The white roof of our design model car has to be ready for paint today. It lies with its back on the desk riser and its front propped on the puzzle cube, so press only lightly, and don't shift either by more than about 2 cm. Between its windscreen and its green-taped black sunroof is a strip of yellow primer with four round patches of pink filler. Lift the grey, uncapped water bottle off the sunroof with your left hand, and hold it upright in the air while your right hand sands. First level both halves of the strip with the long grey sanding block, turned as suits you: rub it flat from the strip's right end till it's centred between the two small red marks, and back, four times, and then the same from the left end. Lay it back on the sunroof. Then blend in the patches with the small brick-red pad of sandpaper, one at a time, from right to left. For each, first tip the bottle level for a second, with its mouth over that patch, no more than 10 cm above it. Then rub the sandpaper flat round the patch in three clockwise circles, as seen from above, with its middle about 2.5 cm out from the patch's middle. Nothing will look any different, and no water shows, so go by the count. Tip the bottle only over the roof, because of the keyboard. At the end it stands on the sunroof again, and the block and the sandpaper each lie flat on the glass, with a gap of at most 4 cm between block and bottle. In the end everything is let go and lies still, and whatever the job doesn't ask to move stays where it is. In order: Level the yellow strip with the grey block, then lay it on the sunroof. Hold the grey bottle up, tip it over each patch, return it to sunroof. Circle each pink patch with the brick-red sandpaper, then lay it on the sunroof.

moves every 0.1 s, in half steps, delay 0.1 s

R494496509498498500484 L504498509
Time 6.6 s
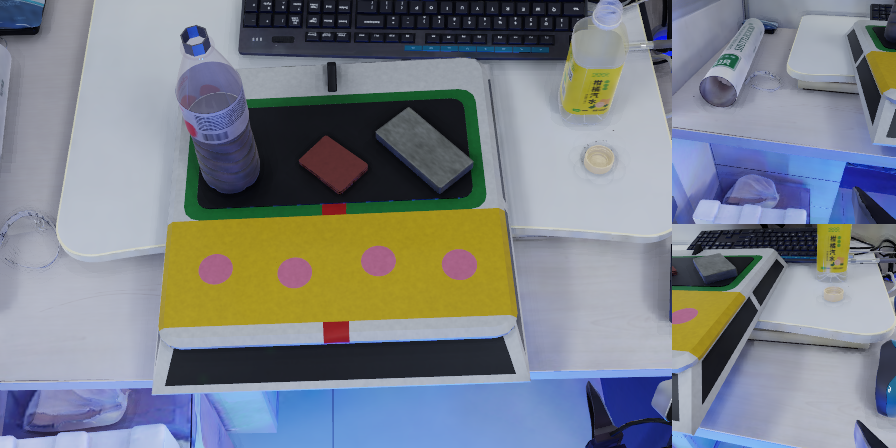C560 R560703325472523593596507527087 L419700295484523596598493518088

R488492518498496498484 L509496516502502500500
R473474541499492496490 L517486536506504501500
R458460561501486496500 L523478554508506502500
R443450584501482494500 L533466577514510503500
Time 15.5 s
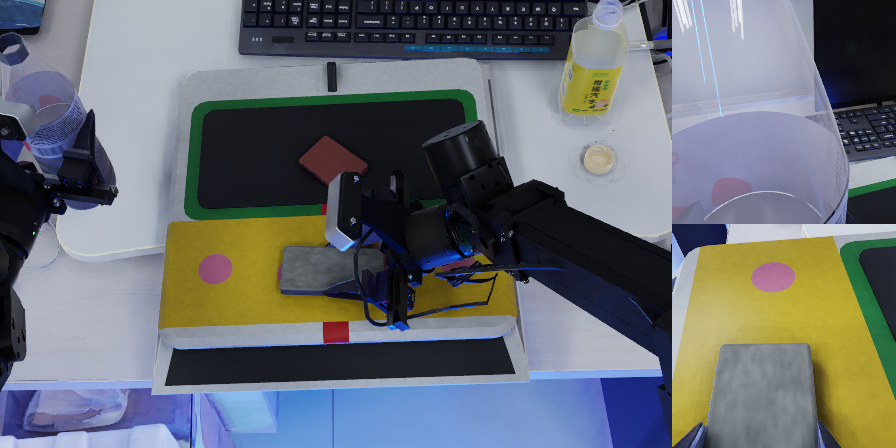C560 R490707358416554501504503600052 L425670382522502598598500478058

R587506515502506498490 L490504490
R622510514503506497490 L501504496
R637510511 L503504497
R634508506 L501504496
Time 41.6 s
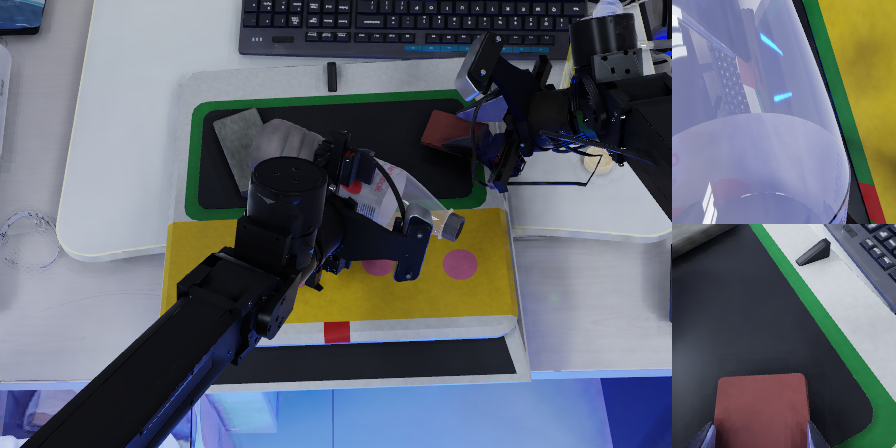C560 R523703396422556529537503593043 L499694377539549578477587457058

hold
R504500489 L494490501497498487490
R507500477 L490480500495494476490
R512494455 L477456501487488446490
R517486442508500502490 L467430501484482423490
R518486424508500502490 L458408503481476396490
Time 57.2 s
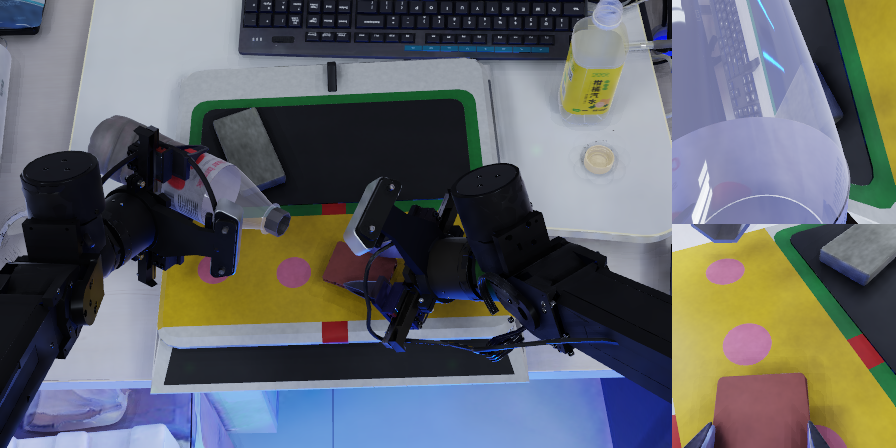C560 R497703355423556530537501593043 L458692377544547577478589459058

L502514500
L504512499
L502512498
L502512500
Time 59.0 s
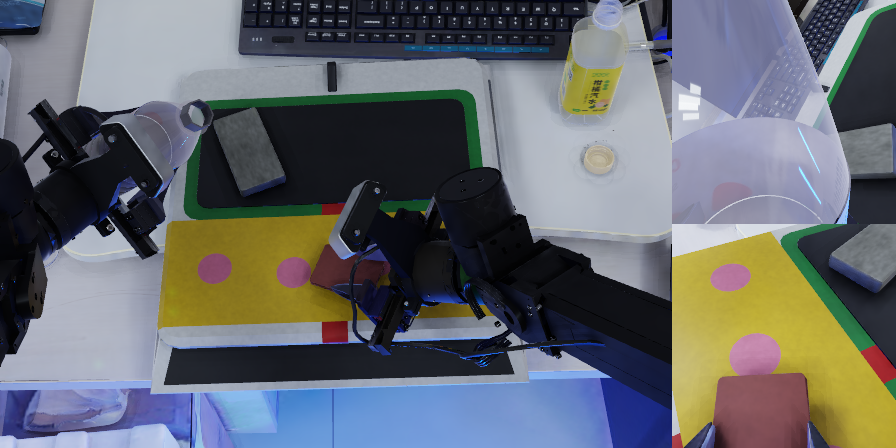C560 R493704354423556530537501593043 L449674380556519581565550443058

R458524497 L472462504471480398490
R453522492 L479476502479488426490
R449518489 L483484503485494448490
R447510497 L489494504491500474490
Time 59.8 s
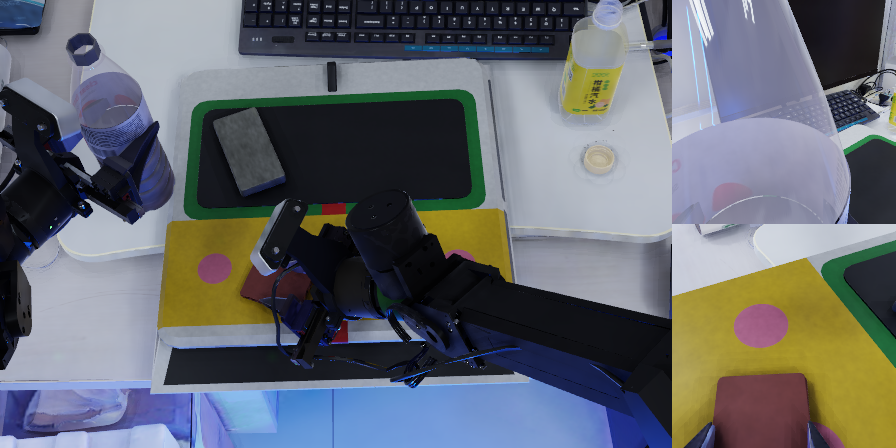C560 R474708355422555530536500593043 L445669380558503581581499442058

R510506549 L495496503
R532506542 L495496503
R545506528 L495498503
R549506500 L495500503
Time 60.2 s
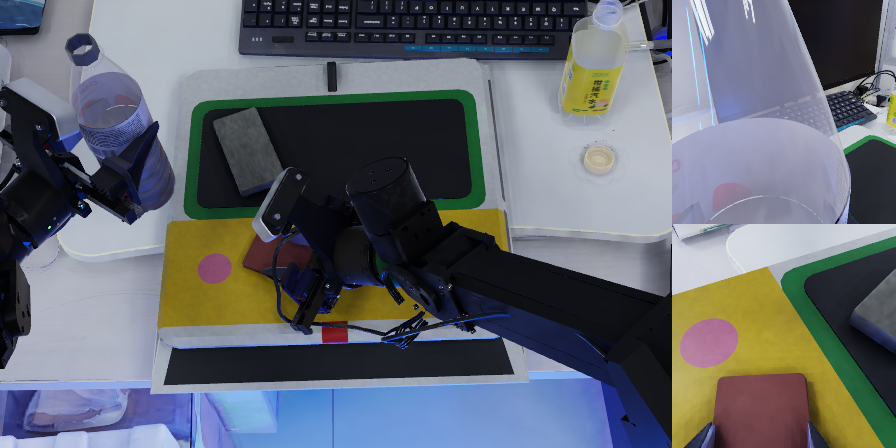C560 R478708363422555530537501593043 L445669381558502582582498442058

R553506483 L496500501
R537506463
R521506451
R496506452
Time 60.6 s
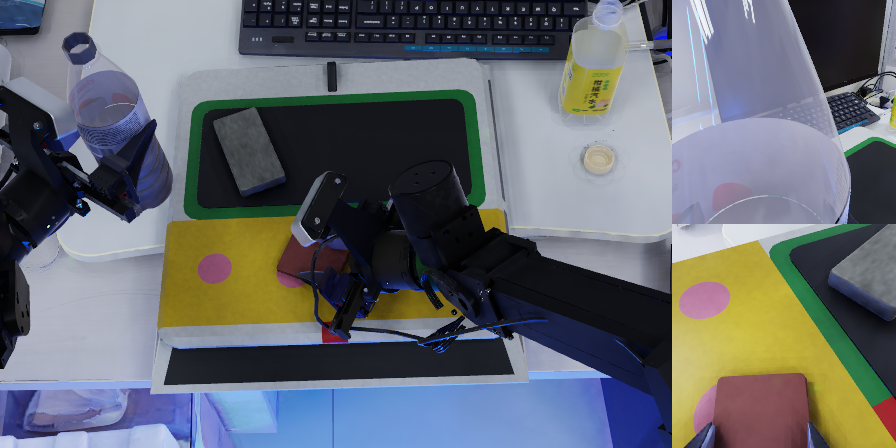C560 R486708358423556531538500593043 L445668381557502582582498443058

R476506452
R458508468
R450508485
R454506515
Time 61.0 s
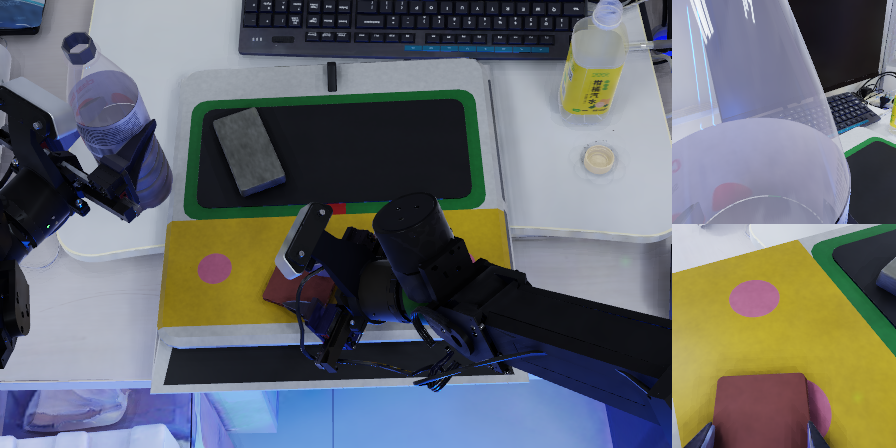C560 R479708352423555531537500593043 L445668381557502582582499443058

R462508533
R486508546
R506506550
R528506543
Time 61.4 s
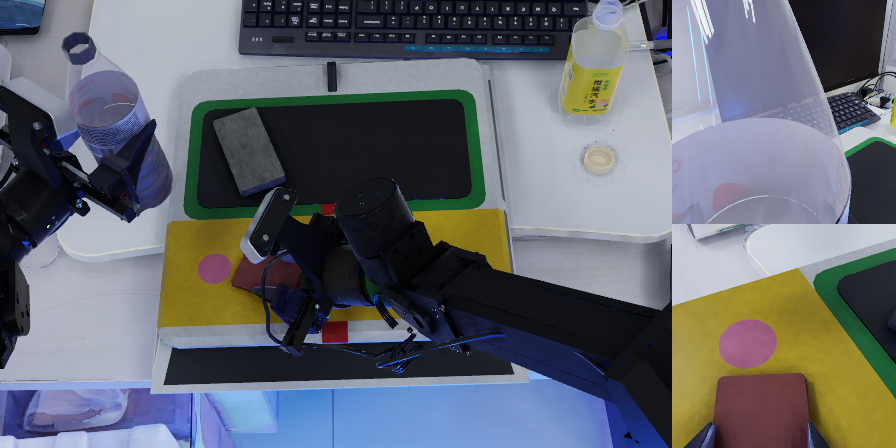C560 R475708360423555531537500593043 L445669381557502582582498443058

R542506532
R548504504
R554506487
R540506466
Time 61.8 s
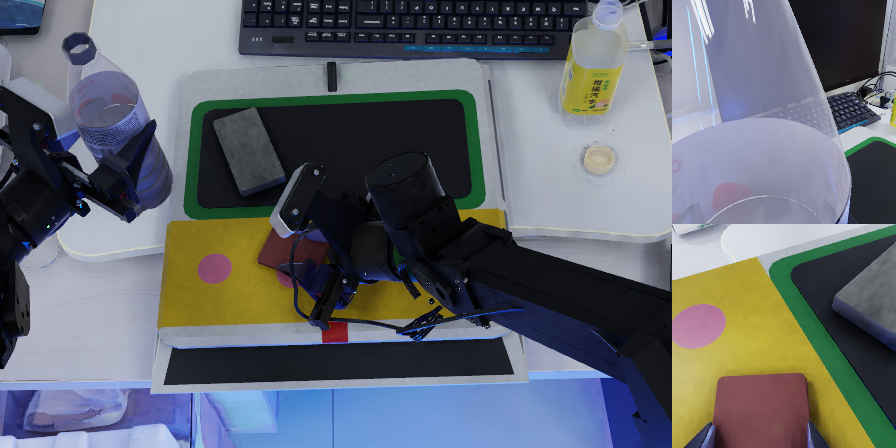C560 R484708361423556531538501593043 L445669381557502582582498443058

R523506452
R498506451
R478506450
R460506467
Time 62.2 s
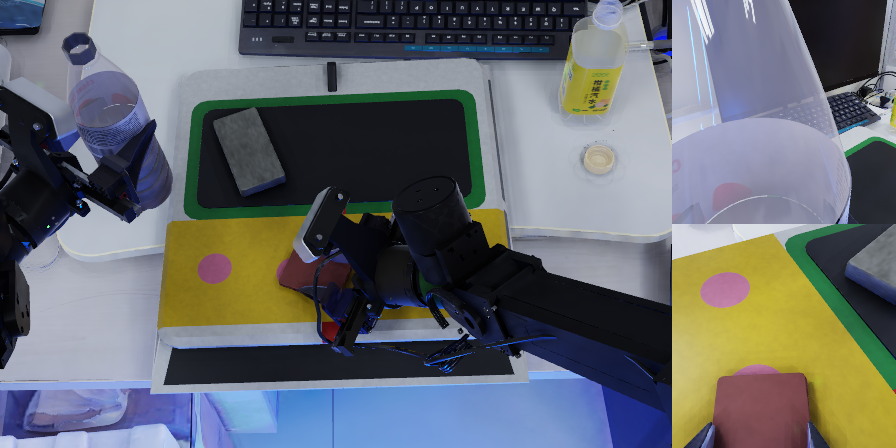C560 R483708353423556531537500593043 L445669381557502582582498443058

R450508483
R453508510
R461508530
R484508546
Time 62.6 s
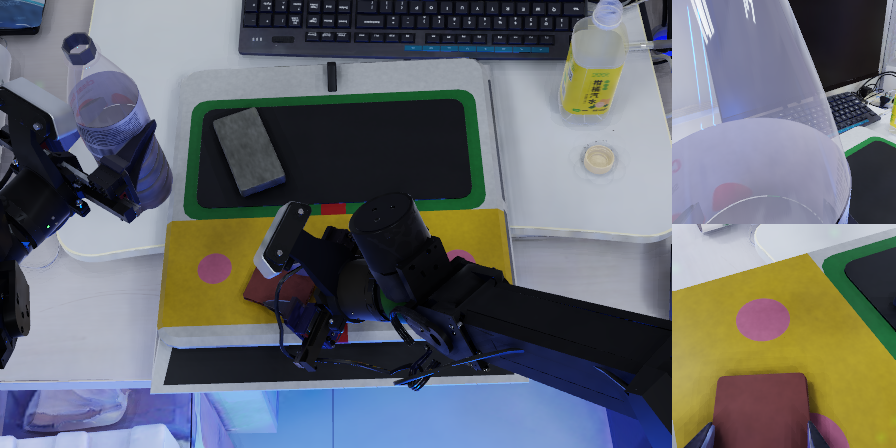C560 R475708355422555531537500593043 L445669381557502582582498443058

R501508551
R526506542
R542506534
R549504509
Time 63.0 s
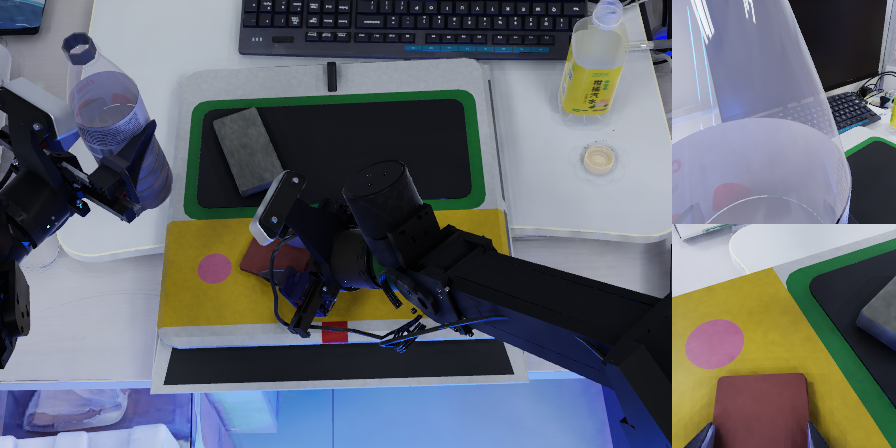C560 R477708362422555530537501593043 L445669381557502582582498443058

R553506491
R542506468
R526506454
R502506451
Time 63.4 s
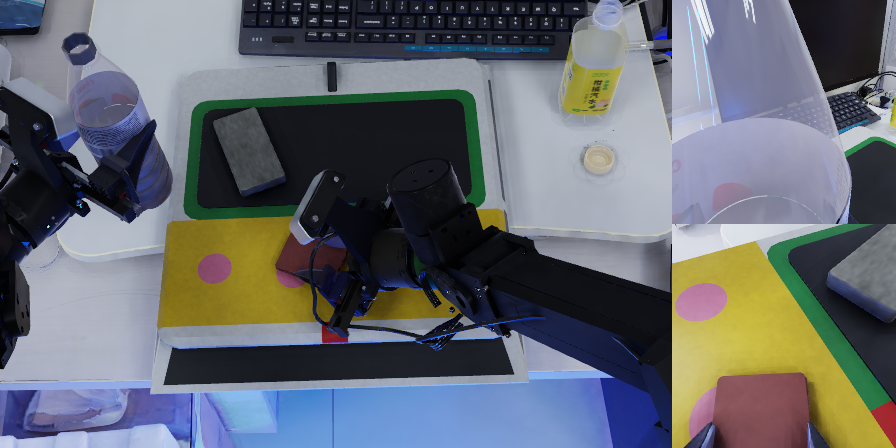C560 R486708359423556531538500593043 L445669381557502582582498443058

R482506449
R461506463
R451506479
R453504508
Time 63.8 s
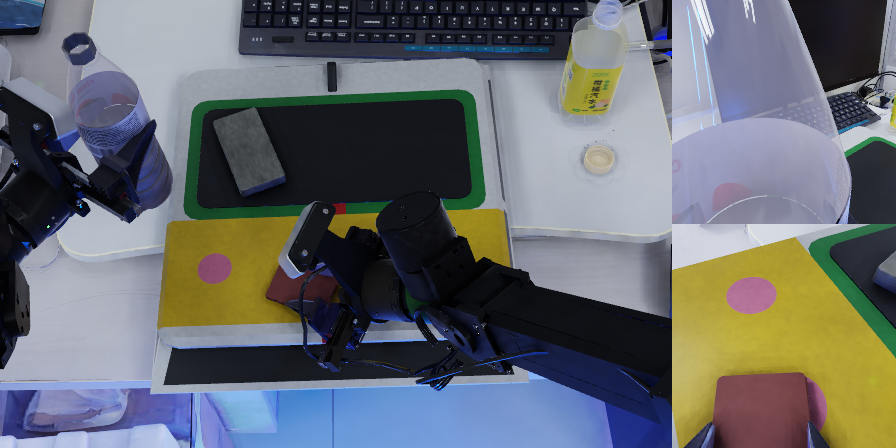C560 R480709352423556531537500593043 L445669381557502582582498443058

R459502528
R476488528 L500500500502502509490
R490472518 L500500500505504515490
R500472502 L496506501515512542490
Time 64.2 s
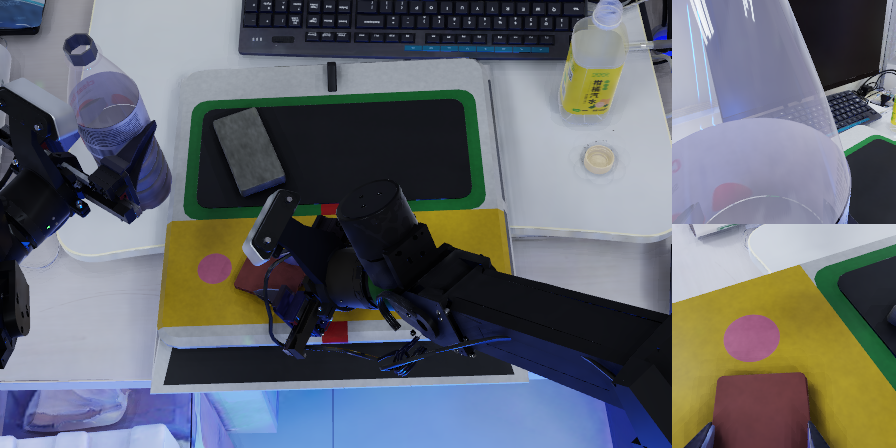C560 R474706356423556531537500593043 L444669381557504582582502443058

R506480489 L494508499527518567490
R508488481 L490530498537526594490
R507494475 L493552496540530611490
R507500479 L493576494542534619490
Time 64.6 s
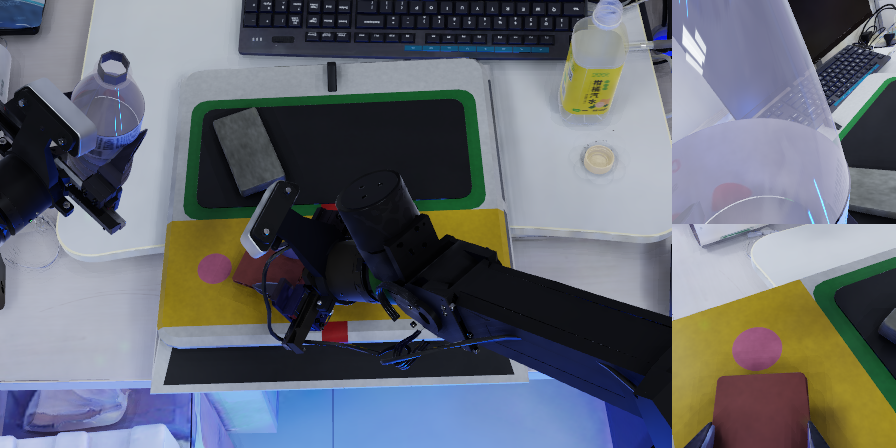C560 R475704353423557530537501593043 L442672381562518577560552439058

R503498484 L493590492545536622490
R501496494 L491590494541534613490
R500496498 L491584496537530602490
L497558495529524576490
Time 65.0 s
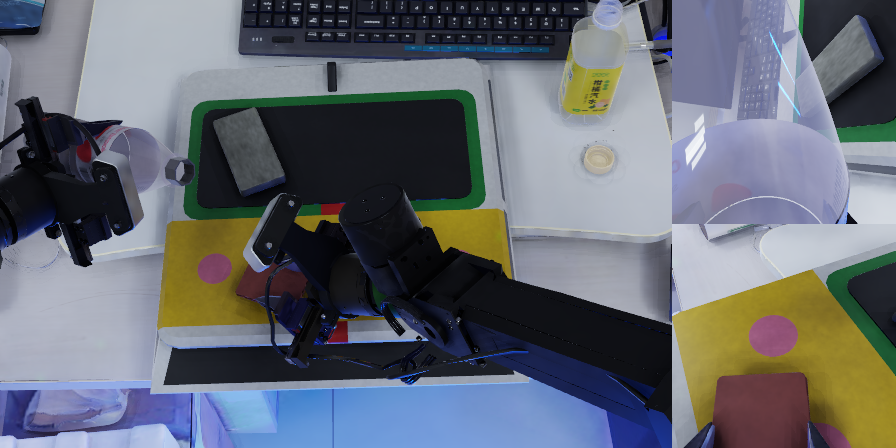C560 R476704351423557530537501593043 L439689381553544573491588453058

L503538497522520552490
R500496502 L505522495509514524490
R500496502 L507510495502510509490
L507506495500506502490
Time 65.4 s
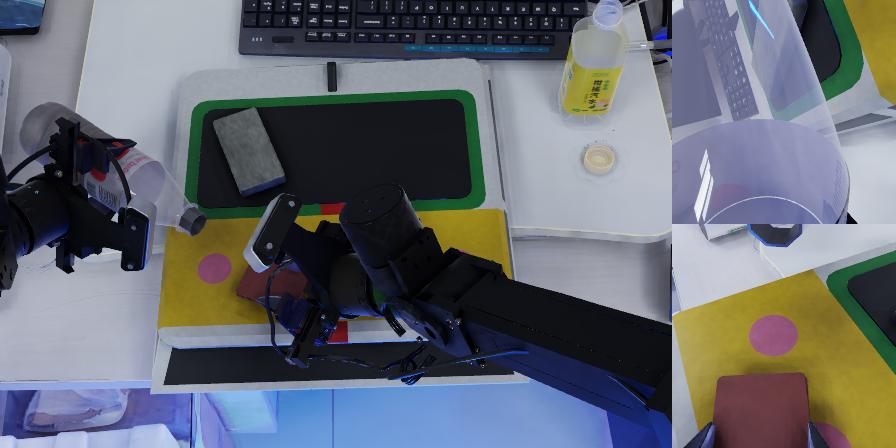C560 R476704351423557530537501593043 L439693381549547573474588461058

L507504495
L507504495
L507504495
L507502495
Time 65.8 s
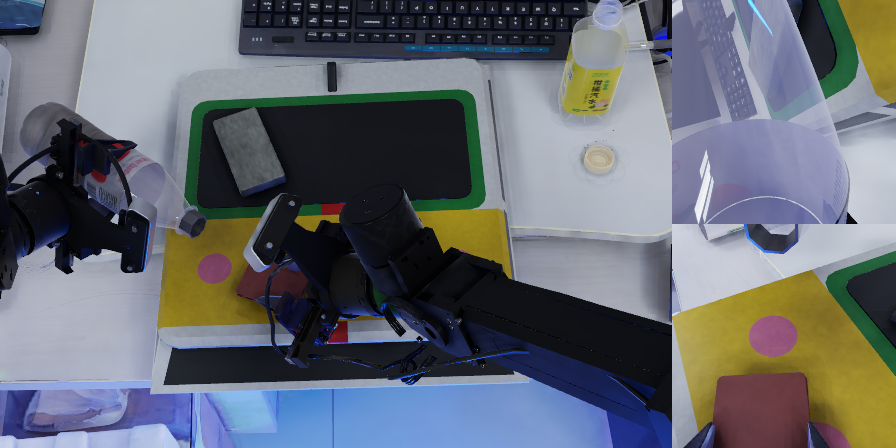C560 R476704351423557530537501593043 L439693381549548573473588461058

L507502495
L505502497
L505500497
hold
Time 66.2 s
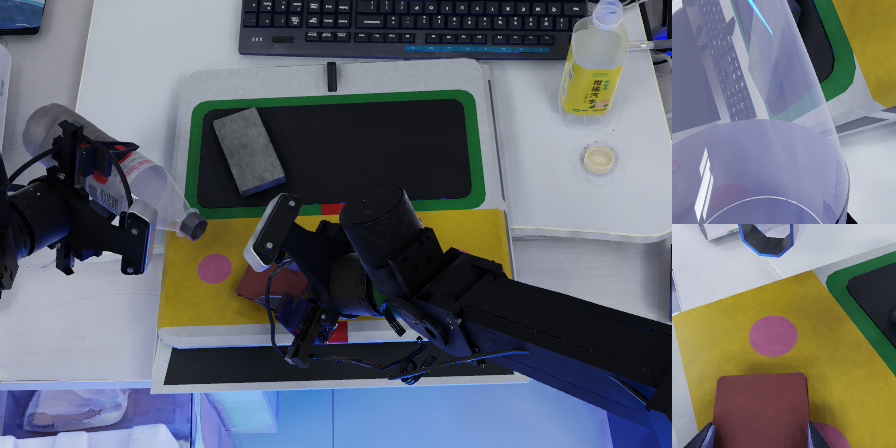C560 R476704351423557530537501593043 L439693380551548572473588461058

hold
hold
L502490500494498489490
L504480499491494478490
L506454499480486449490
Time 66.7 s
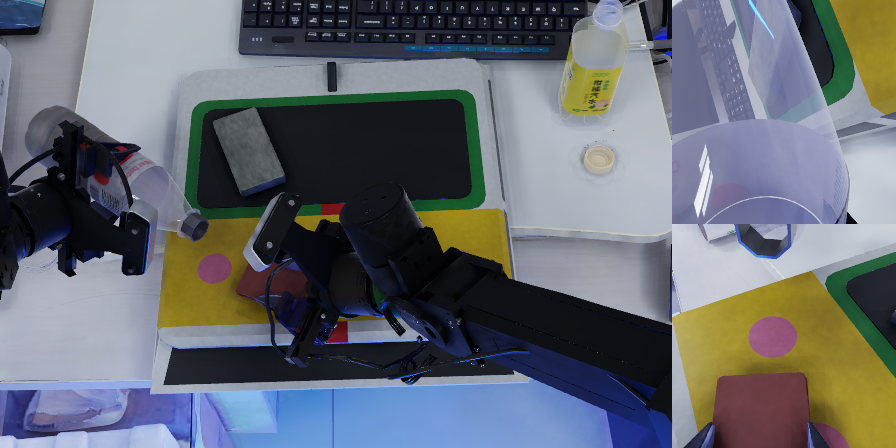C560 R476703351423557530537501593043 L440693380553547571478588458058

L506434501472480429490
R498500502 L510410502467474405490
R495502503 L514400501462472392490
R488504508 L516404499460470383490
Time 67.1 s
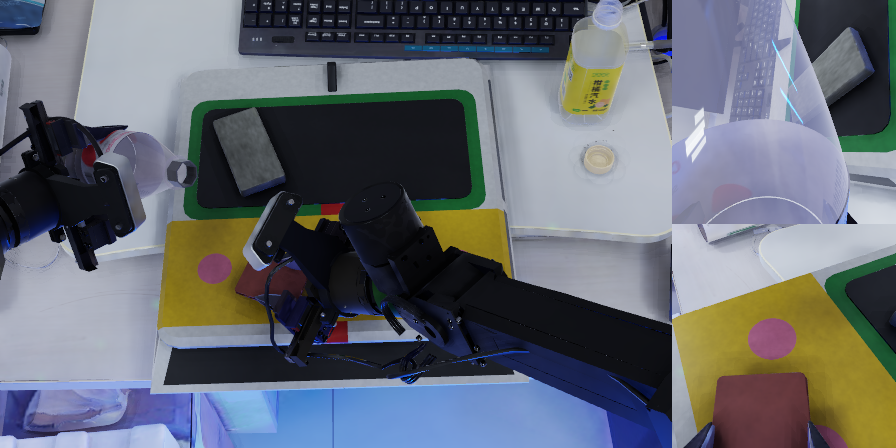C560 R475703352423556531537500593043 L442681380562532572531574440058

R483508511 L515418499456470380490
R476516509 L505438503460470391490
R472522506 L499448506466470403490
R465530503 L477458513478466430490
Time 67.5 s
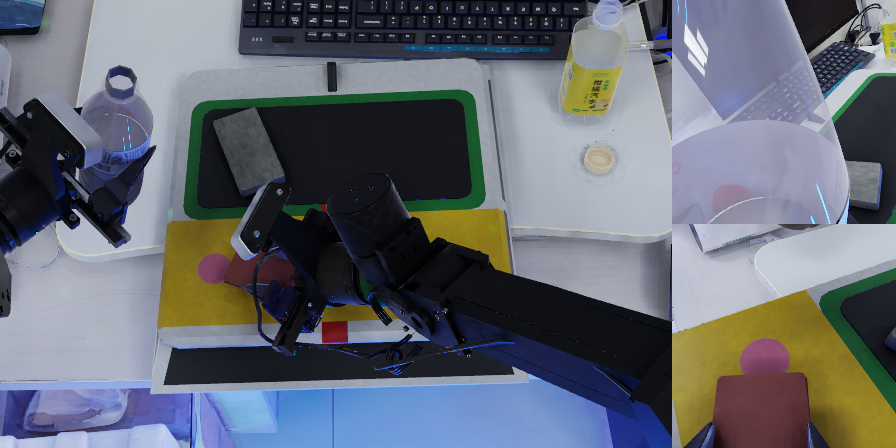C560 R470704355423555531537500593043 L445672380561509578577513438058

R461534502 L457462517488466450490
R456534495 L440466520497466475490
R453530490 L435468519503466488490
R448518493 L441470516505472497490
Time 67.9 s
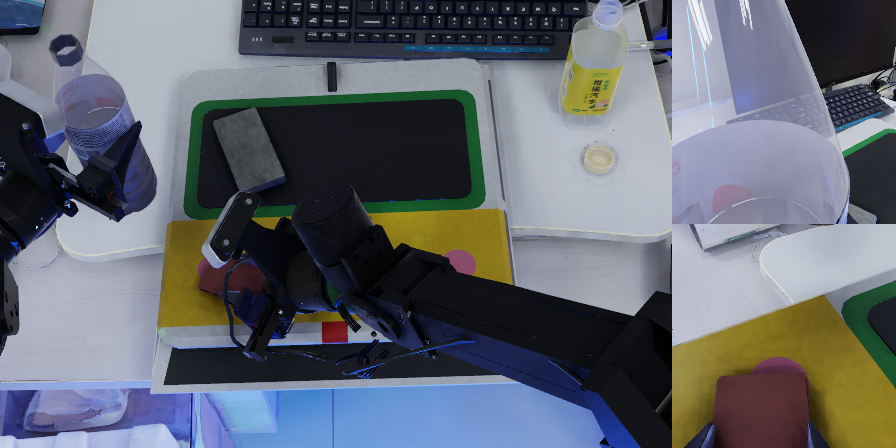C560 R462708354423556531537500593043 L437670383549505587587498451058

R447512499 L452472514504476499490
R457510517 L469476510504484499490
R467512532 L480476508504488499490
R491512543 L485476505506490499490
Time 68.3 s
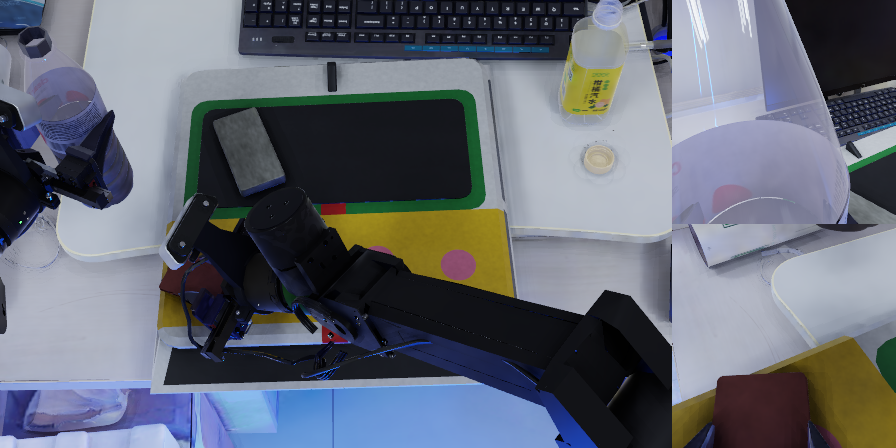C560 R453708357422555531537500593043 L434669384544505590590498456059

R508510547 L487476505506490499490
R531510537 L487478505506492499490
R544510524 L487478503506492499490
R550512496 L489478502506494499490
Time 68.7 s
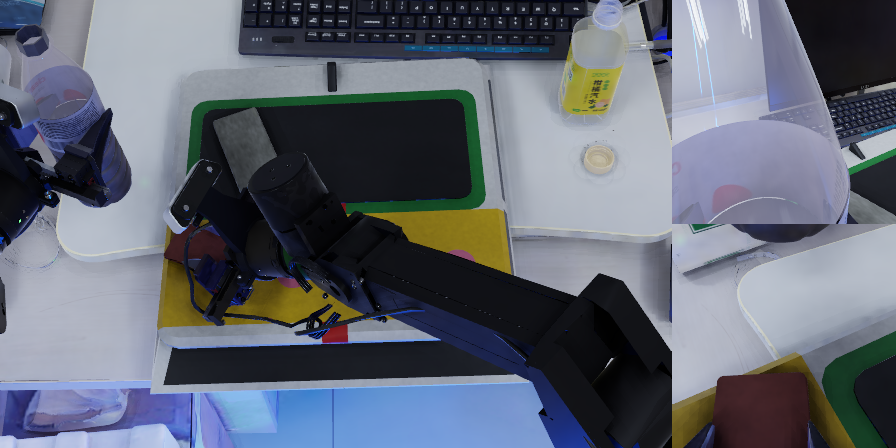C560 R458709366423556532539501592043 L433669384542505590591498458059

R548506478 L493484503504496501490
R532506458 L496492501
R517506448
R491506445
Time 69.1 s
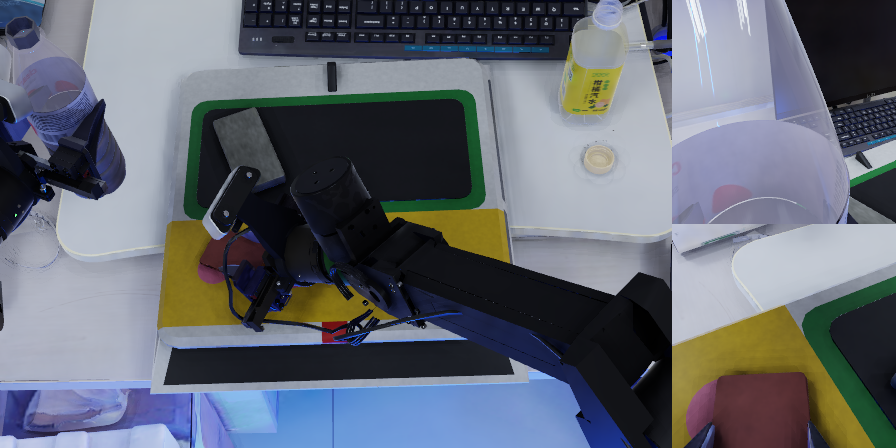C560 R465709360423556531538500593043 L432666384541503591591499459059

R472508449
R458508468
R452510488
R458512515
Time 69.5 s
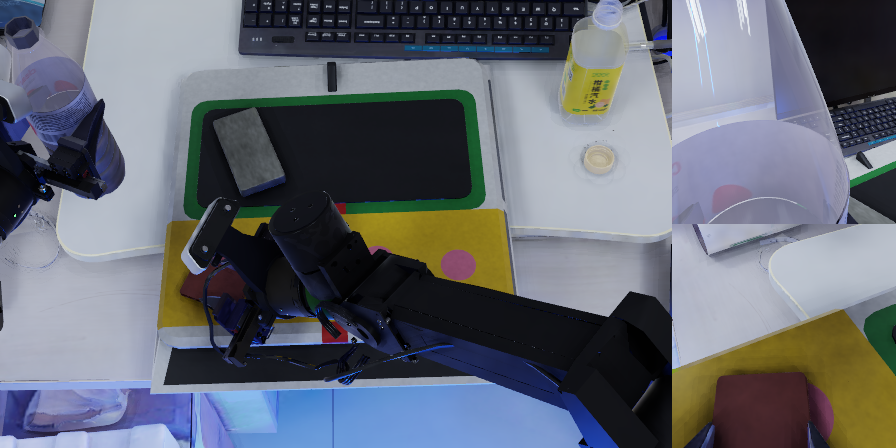C560 R458708354422555531537500593043 L432666384541503591591499459059

R467516530
R489512543
R506510548
R527510538
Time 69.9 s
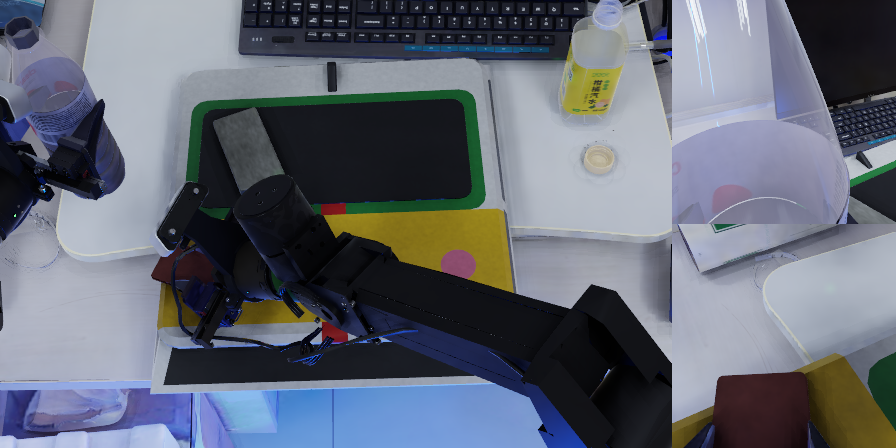C560 R453708361423555531538500593043 L432667384541503591591498459059

R543512528
R547512500
R549506480
R535506460
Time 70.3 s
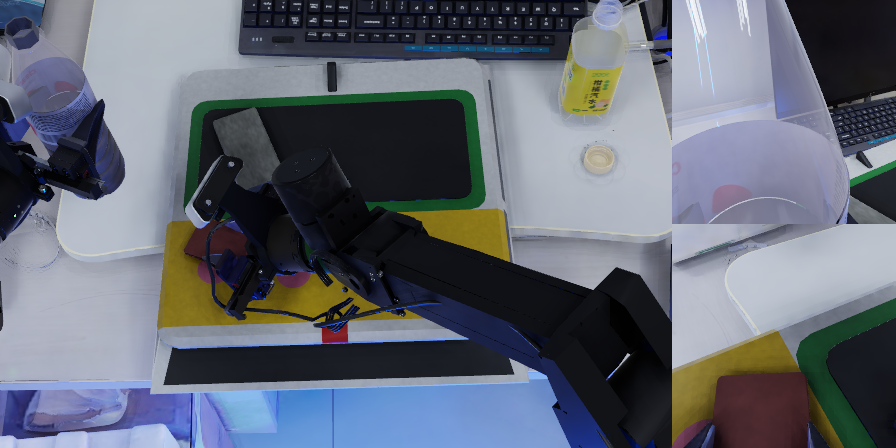C560 R463709364424556532539501592043 L432667384541503591591498459059

R521506449
R495506446
R476508448
R459510465
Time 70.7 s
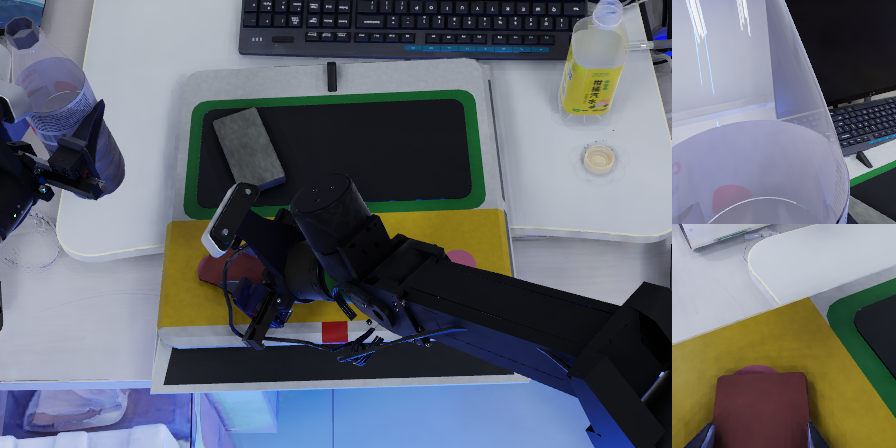C560 R462709355423556531537500593043 L432667384541503591591498459059

R451510481
R455510511
R463514529
R485512542
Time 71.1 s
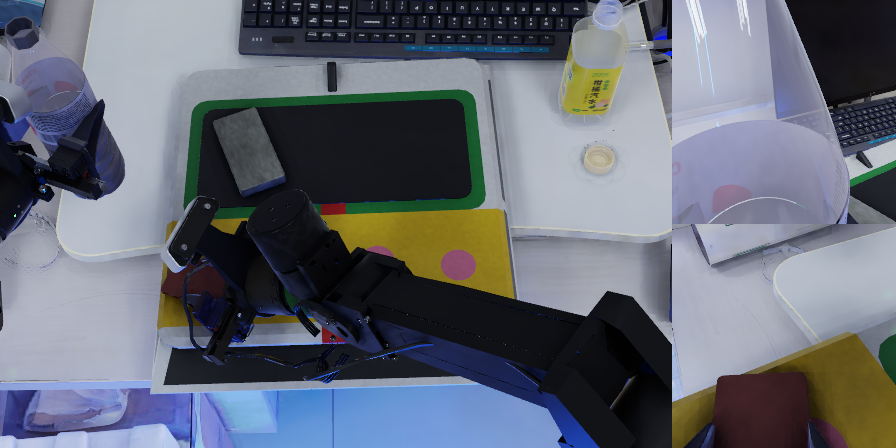C560 R454708356422555531537500593043 L432667384541503591591498459059

R502512547
R526510540
R541510529
R548512504
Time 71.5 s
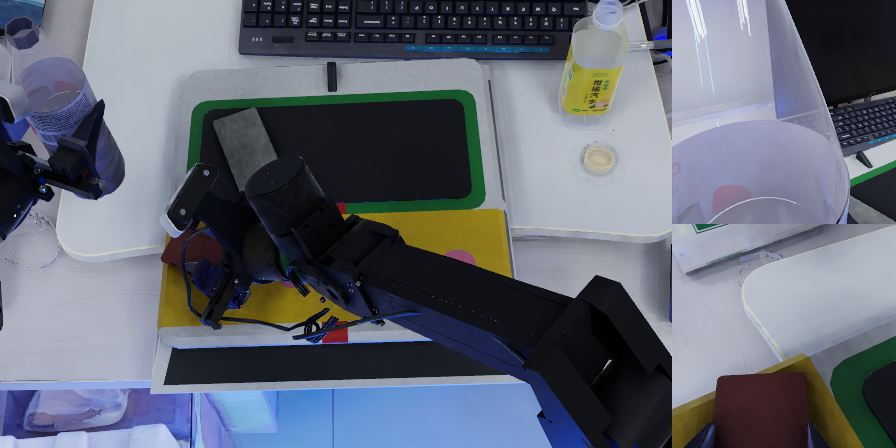C560 R459709366423556532539501592043 L432667384541503591591498459059

R550506484
R537506463
R525506452
R499508447
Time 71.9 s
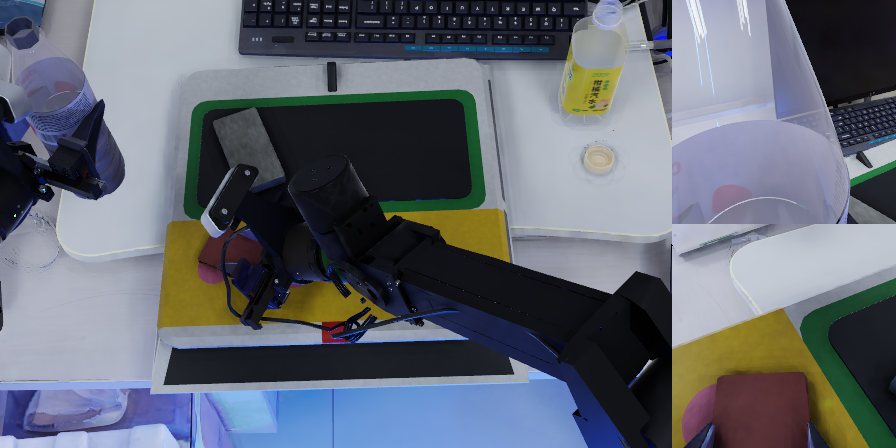C560 R465709361423556531538500592043 L432667384541503591591498459059

R479508446
R459510461
R452510477
R454510506
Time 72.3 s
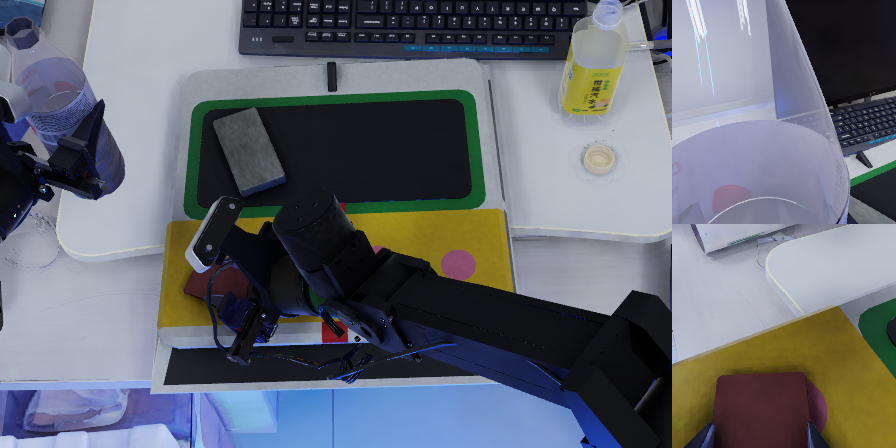C560 R459708354422555531537500593043 L432667384541503591591498459059

R462512527
R478496524
R493480513
R503478497
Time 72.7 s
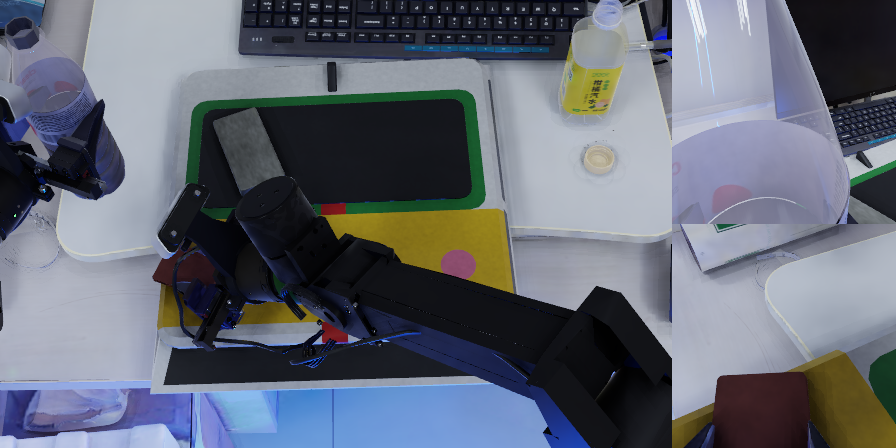C560 R453706358423555531537500593043 L432667384541503591591498459059

R505486485
R509494477
R508500473
R507506477
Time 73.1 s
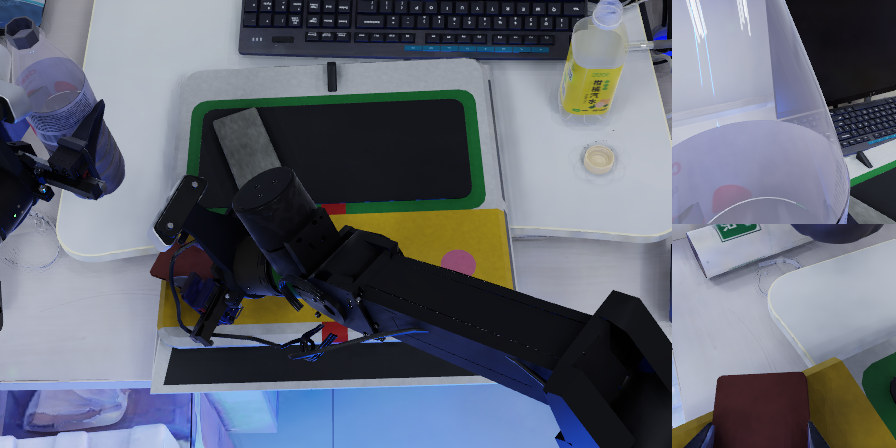C560 R454703355423556531537500593043 L432667384541503591591498459059

R504504482
R502502490
R501500494
R501502496
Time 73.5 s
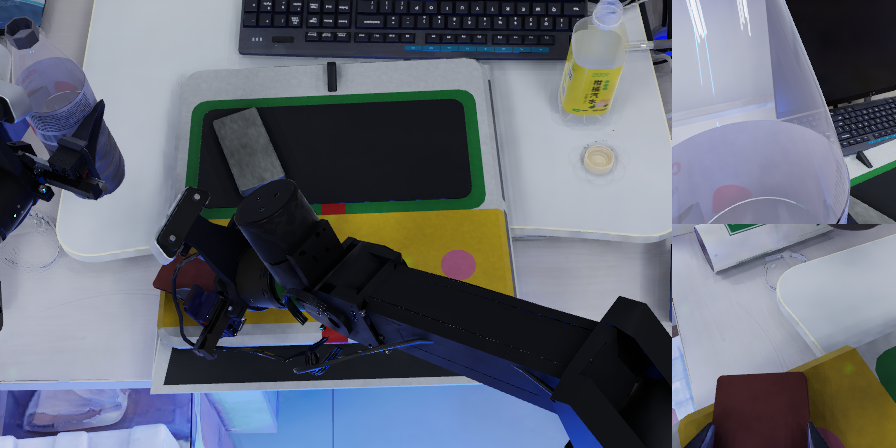C560 R455703354423557531537500593043 L432667384541503591591498459059

hold
hold
hold
hold
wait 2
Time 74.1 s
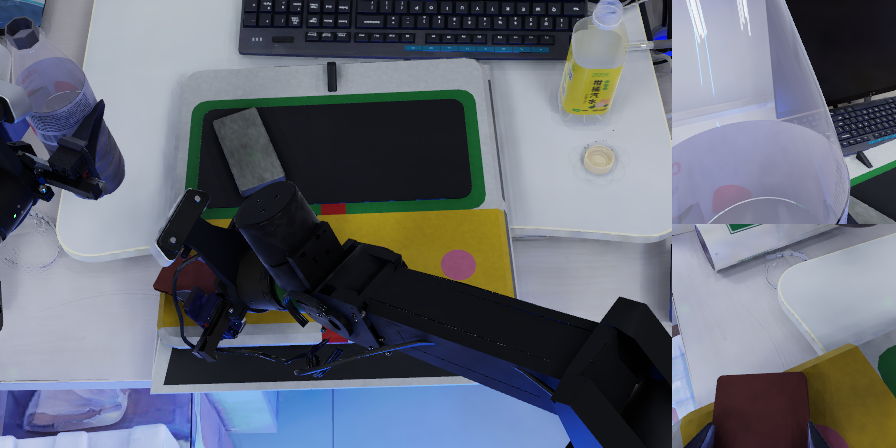C560 R455704353424557531537500593043 L432667384541503591591498459059

hold
R509496506
R520494512
R543488530 L515500505
R559486541 L530502511500498500490
R584490559498496500490 L566506524500496500490
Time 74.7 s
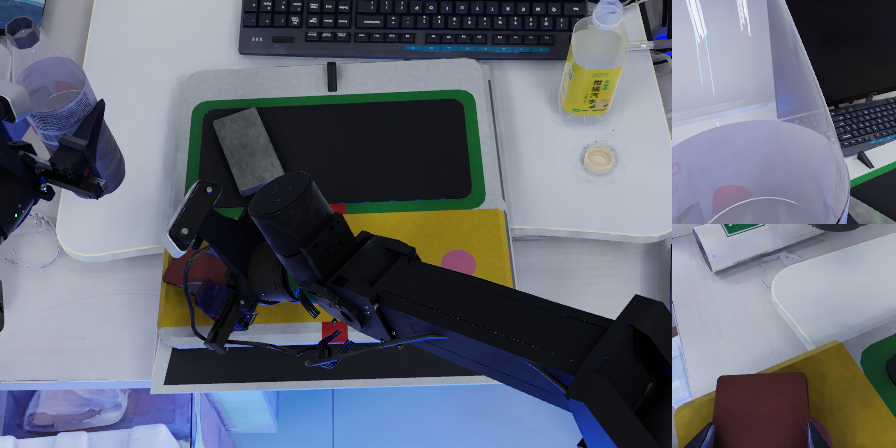C560 R461701358423556531538501593043 L433667385540503592592499460059

R595494561498492500490 L595510535
R605502565498492498490 L623516545500496500490
R610506569498490498490 L634522551498494500490
R608506568498490500490 L638522554500492500490
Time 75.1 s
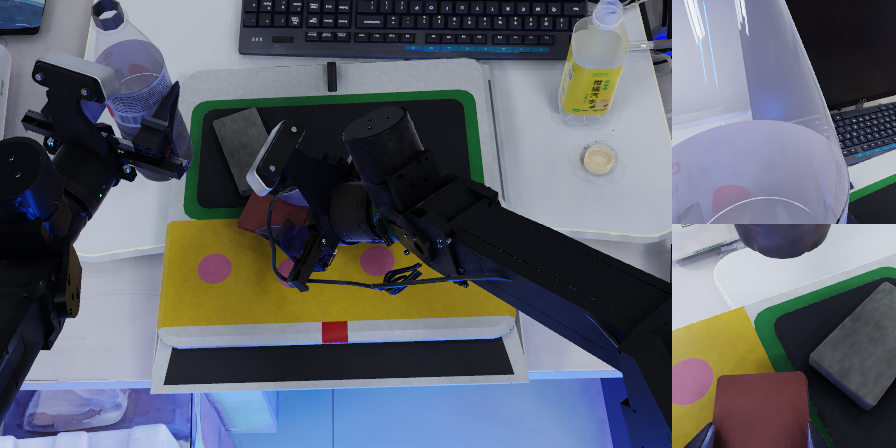C560 R481700372423556530537502593043 L456669392538503592592499462059

R604502567500490500490 L638518554500492500490
R594510559498490500490 L618520550500490500490
R585512551496490499490 L603520543500490500490
R564514536496490499490 L571526532500494500490
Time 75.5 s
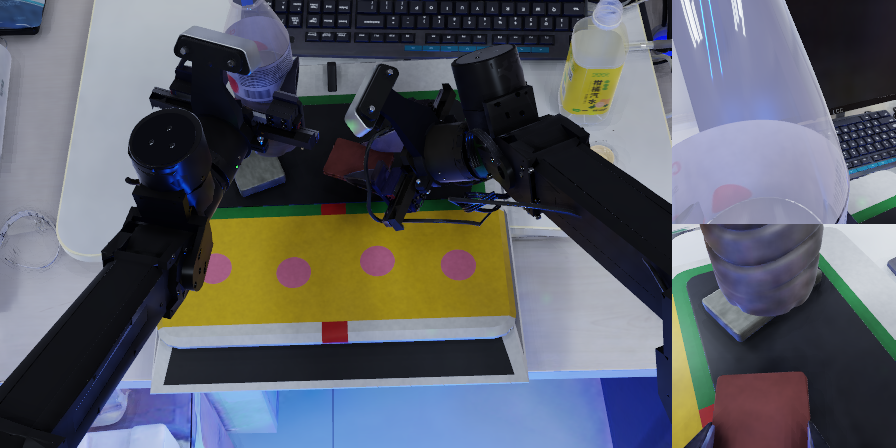C560 R502699387422555529535501594043 L482672401535503594594500465059

R546516524498490500490 L544532524
R523528509496492499490 L515534516
R508540502496494501490 L502532509
R499544496 L501522504
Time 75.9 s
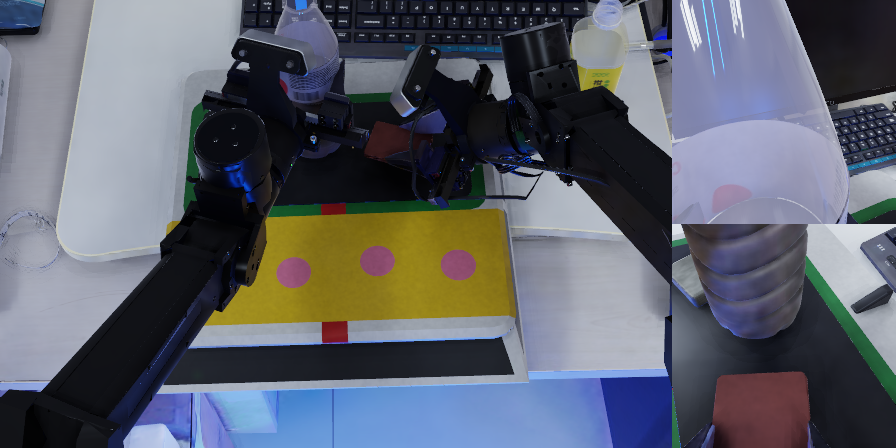C560 R508702391422556527533501594043 L487679404533505594594500467059

R499544496 L502518502
R498530498 L504512501
R497518497 L504506501
R497508495
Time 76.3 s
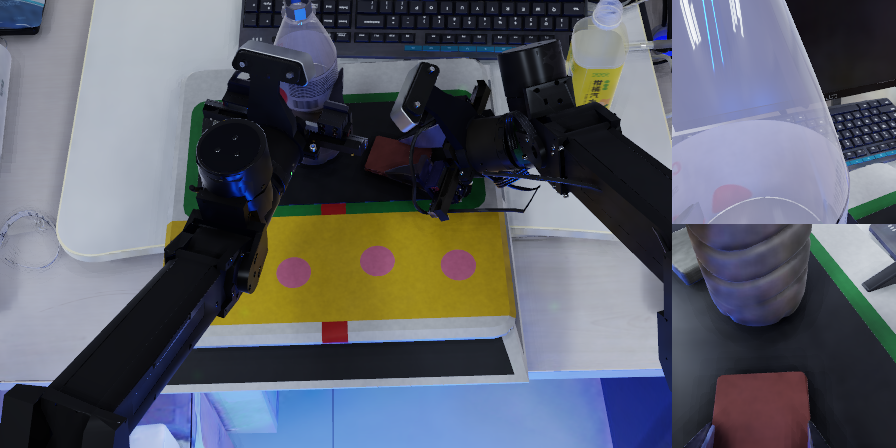C560 R508707391421556526533501595043 L487681404533504594594500467059

R499508496
R499510494
R499510494
R499508496
